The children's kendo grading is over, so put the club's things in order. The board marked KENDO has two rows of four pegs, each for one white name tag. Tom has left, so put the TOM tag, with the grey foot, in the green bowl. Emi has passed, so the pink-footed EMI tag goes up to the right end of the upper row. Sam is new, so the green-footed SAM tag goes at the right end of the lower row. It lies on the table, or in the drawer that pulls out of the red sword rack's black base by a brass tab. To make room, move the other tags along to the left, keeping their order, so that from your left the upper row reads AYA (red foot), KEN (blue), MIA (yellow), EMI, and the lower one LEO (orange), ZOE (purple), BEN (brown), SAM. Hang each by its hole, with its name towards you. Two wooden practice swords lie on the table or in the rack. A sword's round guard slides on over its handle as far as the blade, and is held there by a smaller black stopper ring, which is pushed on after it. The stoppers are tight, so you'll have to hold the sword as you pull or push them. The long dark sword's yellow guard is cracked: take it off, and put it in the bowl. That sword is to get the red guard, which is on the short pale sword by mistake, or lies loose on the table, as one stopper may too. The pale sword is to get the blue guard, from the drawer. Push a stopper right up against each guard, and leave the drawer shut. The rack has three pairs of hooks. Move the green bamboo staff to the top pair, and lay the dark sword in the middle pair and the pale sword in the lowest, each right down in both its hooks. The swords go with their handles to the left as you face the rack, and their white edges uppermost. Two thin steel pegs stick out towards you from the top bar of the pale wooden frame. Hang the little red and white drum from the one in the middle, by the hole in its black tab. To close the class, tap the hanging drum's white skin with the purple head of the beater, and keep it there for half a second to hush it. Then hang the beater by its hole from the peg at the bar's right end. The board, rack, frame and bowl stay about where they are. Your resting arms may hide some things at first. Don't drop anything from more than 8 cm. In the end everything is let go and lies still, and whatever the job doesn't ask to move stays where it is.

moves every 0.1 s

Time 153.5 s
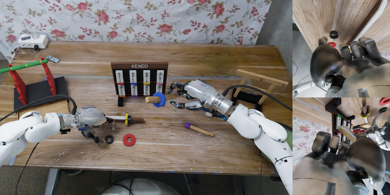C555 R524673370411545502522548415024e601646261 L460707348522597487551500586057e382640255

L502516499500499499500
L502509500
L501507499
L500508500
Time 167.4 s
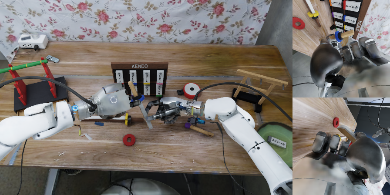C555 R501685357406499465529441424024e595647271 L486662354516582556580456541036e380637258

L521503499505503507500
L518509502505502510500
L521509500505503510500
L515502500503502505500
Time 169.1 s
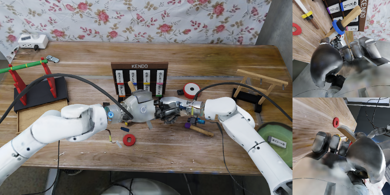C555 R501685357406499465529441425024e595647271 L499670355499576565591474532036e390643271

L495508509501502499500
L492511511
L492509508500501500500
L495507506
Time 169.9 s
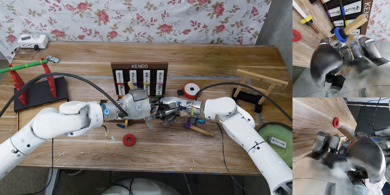C555 R501685357406499465529441425024e595647271 L496674360501575566592473529036e389642271

L499504505
L499503502500500500465
L500501500500500500465
L500501500500500500492
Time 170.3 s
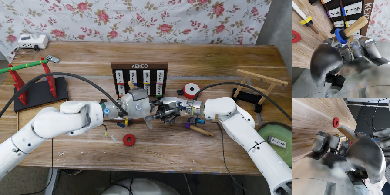C555 R501684357406499465529441425024e595647271 L496675362501575566592473529011e390642272

L500501500500500500492
L500501500500500500492
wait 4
R500500500500500500522
R500500500500500500522
R500500500500500500514
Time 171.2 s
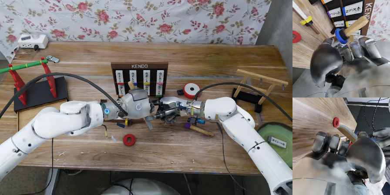C555 R501685357406499465529441425039e595647271 L496676362501575566592473529011e390642272

hold
hold
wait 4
R513498506
R526496512
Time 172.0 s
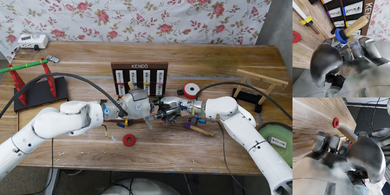C555 R503684357407498464530441425039e595647272 L496676362501575566592473529011e389642271

R527499518505502496500 L487501504498496497492
R519502519509503491500 L473502508496492494492
R502507512512502488500 L463506511495489494492
R491508506513501486500 L461508511495488494492
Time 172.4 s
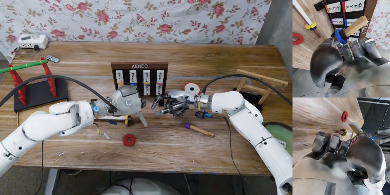C555 R509686364406515468520449417039e597644272 L487675365501578563586467540011e386641266

R485510501513501486500 L463508510495489493492
R484511500513501486500 L463508510494489494492
R484512499513501486500 L462509511494489494492
R484511499513501486500 L463507511495489494492
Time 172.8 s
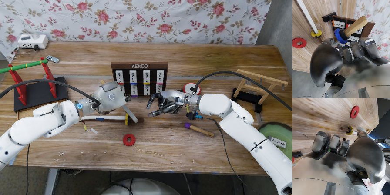C555 R503690366411540476508463407039e599644271 L473677369500582557575462554011e382639259

R484511499513501486500 L463507510495489494492
R483512499513501486500 L463507510495489493492
R482512499512500487496 L463507510495489493492
R482511500512500487500 L463507510495489494492
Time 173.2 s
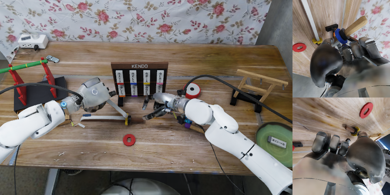C555 R498696367421560488501481402039e597645271 L460679372501585552562459567011e380638253

R482509501513501487500 L464506510495489494492
R481509500513501487500 L463506511495489493492
R480511499513501487500 L463506511495489493492e494493493
R480511500513501486500 L463506511495489494492e494493494
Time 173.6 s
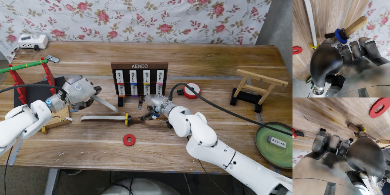C555 R493700369435576504496502400038e592649273 L447680376503589546547458578011e378637250

R479512499512501486500 L464506510495490494492
R479511499512500487500 L464506510495490493492
R486508498507500493500 L463505511495489493492
R494506497 L464505511495489494492
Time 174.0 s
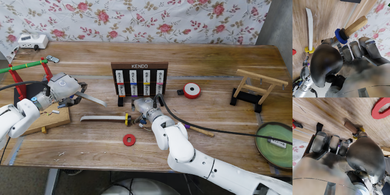C555 R487703369446583515496515401038e586652275 L433682380506591541531460586011e377636248

L465505511495489494492
L464505511495489493492
L464504511496489493492
L464504511496489493492
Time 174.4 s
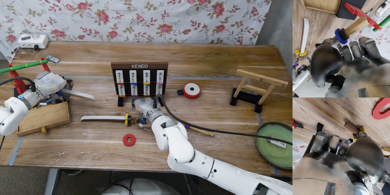C555 R487703369446583515496516401038e586652275 L420683384509593536514463592011e378636248

L465505510495489493492
L464505511495489493492
L465502512495489493492
L464501513495489493492
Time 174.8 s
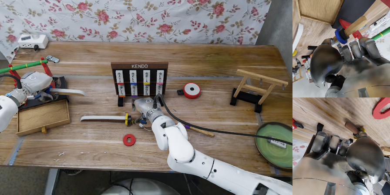C555 R487703369446583515496516401038e586652275 L406686387514594531497469595011e378637249

L465501513496489493492
L465501513496489493492
L468502511496490494492
L472501510497492495492
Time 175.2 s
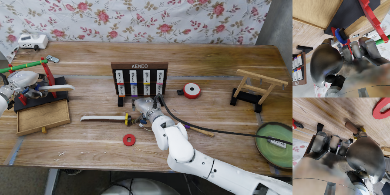C555 R487703369446583515496516401038e586652275 L394687391518594527481476595011e379638252

L478500509498493495492
L487499506499496497492
L490499504499497498492
L490500504498497498492
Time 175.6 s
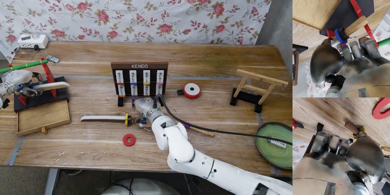C555 R487703369446583515496516401038e586652275 L389687393520594527475478594011e380638254

L489500504498496498492
L491499504499497498492
L493500503499498498492
L492500503499498498492
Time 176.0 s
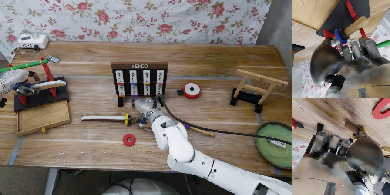C555 R487703369446583515496516401038e586652275 L385688394522594526470481594011e380638255

L493500503499498498492
L494501503499498498492
L496501502
hold
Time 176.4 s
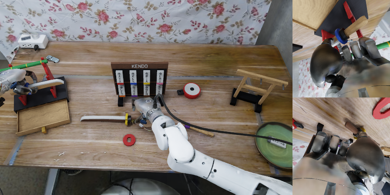C555 R487703369446583515496516401038e586652275 L382688395523594525468483593011e380638256

hold
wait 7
L501502499502500502492
L502505498504500504492
L503508497503500503492
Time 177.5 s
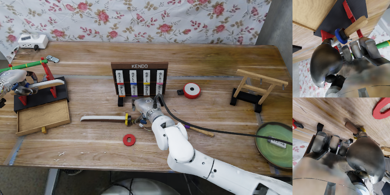C555 R487703369446583515496516401038e586652275 L382688395521594528468479593011e380638255

L502509498
L500507499
L500506500
L500504500
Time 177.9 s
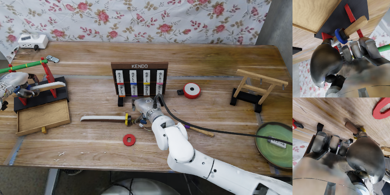C555 R487703369446583515496516401038e586652275 L383691394520594528468479592011e381639255

L500504500
L500504500
L500505500
L500505500
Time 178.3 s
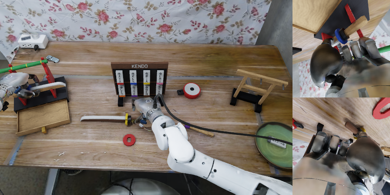C555 R487703369446583515496516401038e586652275 L383692395520594529468478592011e381640255

L500507499
L500509499
L500507499
L500504499
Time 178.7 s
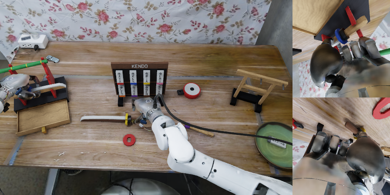C555 R487703369446583515496516401038e586652275 L383694395520594529468478592011e382640255

hold
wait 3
L501501500500499500519
L501501500500499500519
L501500500500500500514
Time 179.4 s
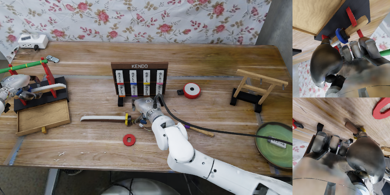C555 R487703369446583515496516401038e586652275 L383695395520594529468478592024e382640255

hold
hold
L498499501
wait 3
L500486497
L500473495
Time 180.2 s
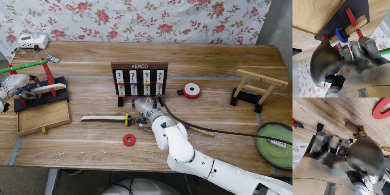C555 R487703369446583515496516401038e586652275 L383692394520594528467479592025e381640254

L503470488502504505500
L505476480504508509500
L507491474504512513500
L507501472504513515500
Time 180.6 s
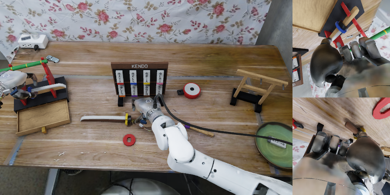C555 R487703369446583515496516401038e586652275 L385683389512594532479471593025e377635247

L508506472504513515500
L509507472504513515500
L508507472504513515500
L508507471504513515500
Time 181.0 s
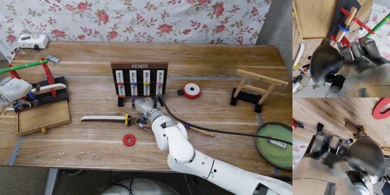C555 R487703369446583515496516401038e586652275 L388685378496592538506462592025e373629238

L508507472504513515500
L509508473504514514500
L508509475504514514505
L506510476504513515505
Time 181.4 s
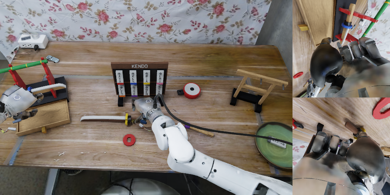C555 R487703369446583515496516401038e586652275 L391687369484587546532460586028e371624232

L507511477504513515500
L507511478504513514500
L506512480504513514500
L505513482504513514500
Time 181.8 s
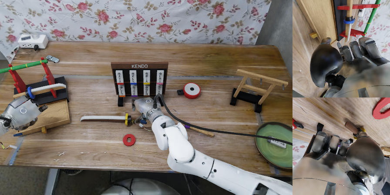C555 R487703369446583515496516401038e586652275 L393691362475579555555465576029e370620228

L505515483504513514500
L504516483505513514500
L504517484504513514500
L505519484503513514500
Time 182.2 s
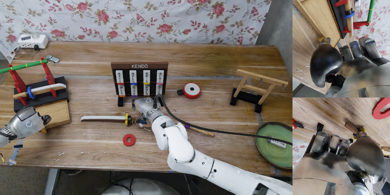C555 R487703369446583515496516401038e586652275 L394696356470569566574474561029e370618226

L504519486504513514500e502504496
L502520486504513514500e503507495
L501513491502507507500
L501509494502506506500
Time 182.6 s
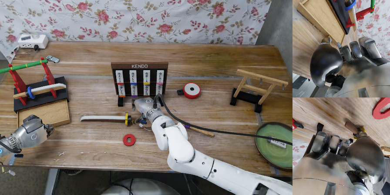C555 R487703369446583515496516401038e586652275 L394702352470561573586485548029e370619225

L501509494503507508500
L501512492503508509500
L501509493501505505500e503506496
L501508494500503504500e503507496
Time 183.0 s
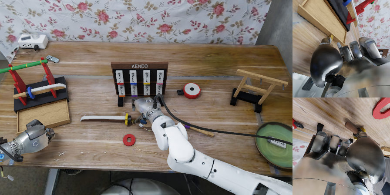C555 R487703369446583515496516401038e586652275 L394706350470556578591493540029e370620225

L501505497502503504500
L503505497503505504500
L502508494501505505500
L500509494501505505500
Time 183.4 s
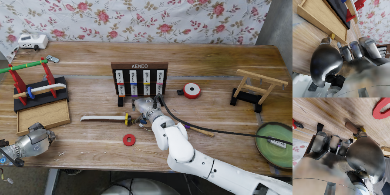C555 R487703369446583515496516401038e586652275 L395707349471552581594497535029e371620225

L501505496501504504500
L501504497
Le502505497
Le503505496
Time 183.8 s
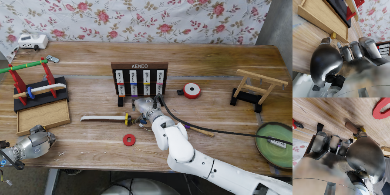C555 R487703369446583515496516401038e586652275 L394709348472550582595501532029e371621225

hold
L501498501
hold
hold
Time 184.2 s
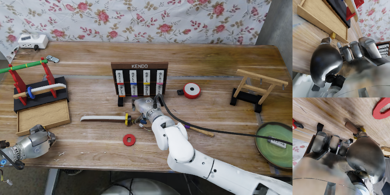C555 R487703369446583515496516401038e586652275 L395709348472550582595501532029e371622225

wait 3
L498504505
L497507510
L495509512
L497505508
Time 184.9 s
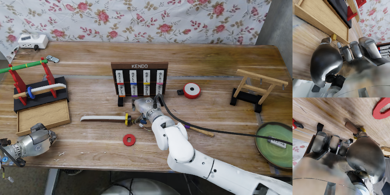C555 R487703369446583515496516401038e586652275 L394711351472550582595501532029e372624227

L497504507
L498505506
L497505506
L497505506
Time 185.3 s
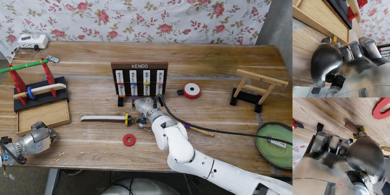C555 R487703369446583515496516401038e586652275 L393712354472550582595500532029e372625229

L497505506
L497506506
L498504503500500499470
L499502501500499499470
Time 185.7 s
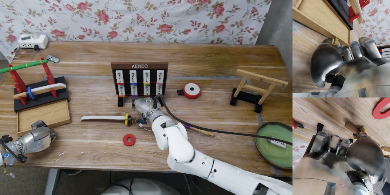C555 R487703369446583515496516401038e586652275 L392714355473550582595500532012e373627231

L500501500500499500492
L500500500500500500492
L499500500500500500492
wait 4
L495501513
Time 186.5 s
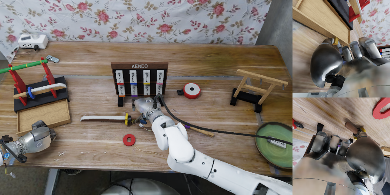C555 R487703369446583515496516401038e586652275 L392714356473550582595500532012e373628232

L491501526
L489500533
L489500534
L493500522
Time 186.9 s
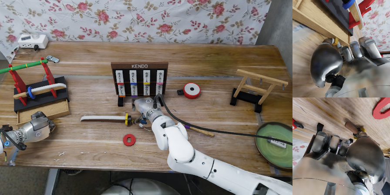C555 R487703369446583515496516401038e586652275 L388714367473550582595500532012e375632241

L494500520
L494500520
L493500522
L496500514
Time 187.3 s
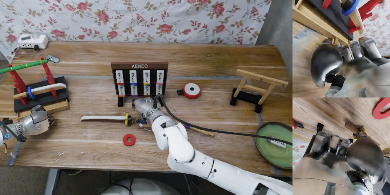C555 R487703369446583515496516401038e586652275 L386714373473550582595500532012e376634247

L497500511
L497501510
L497500511
L497500510e500497511
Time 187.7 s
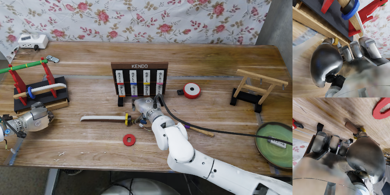C555 R487703369446583515496516401038e586652275 L385714378472550582595500532012e377635251

L498500508e500497510
L498501507
L498501508
L498501507
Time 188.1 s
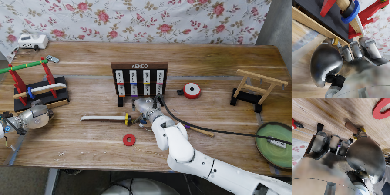C555 R487703369446583515496516401038e586652275 L384714380472550582595500532012e378635254

L499500504
hold
hold
hold
L500501502
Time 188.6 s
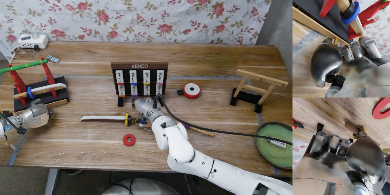C555 R487703369446583515496516401038e586652275 L383714381472550582595500532012e378635255

L500501503
L500501504
L500501504
L500501503
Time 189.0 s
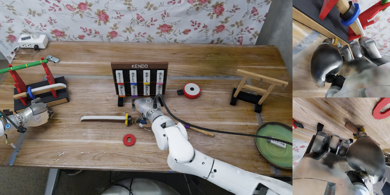C555 R487703369446583515496516401038e586652275 L383714383472550582595500532012e379635256

L500501503
L500501503
L500500500
hold
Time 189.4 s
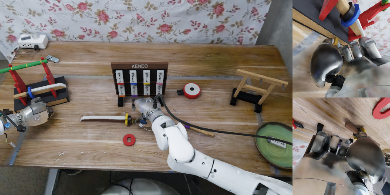C555 R487703369446583515496516401038e586652275 L383714383473550582595500532012e379636257

L500500499
hold
hold
R500507500
R500513500
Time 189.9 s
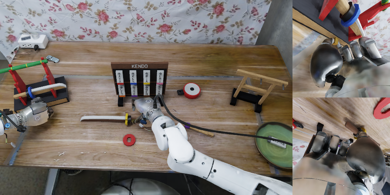C555 R487704369446583516496516401038e585652275 L383714383472550582595500532012e379636257

R500517499500500499500
R500511499
R499509499
R500508500
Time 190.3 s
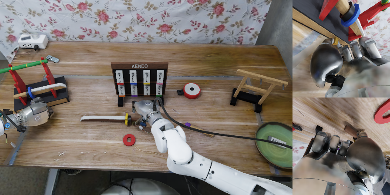C555 R487708370447583516496517401038e584653274 L383714383472550582595500532012e379636257

R500509499
R500509498500500499500
R500509499
R500509499
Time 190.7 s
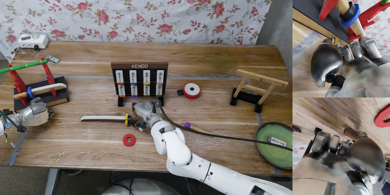C555 R488712369447583517496517402038e584654274 L383714383472550582595500532012e379636257

R500506499
R499503499500500500464
R499501499500500500464
R500501499500500500489
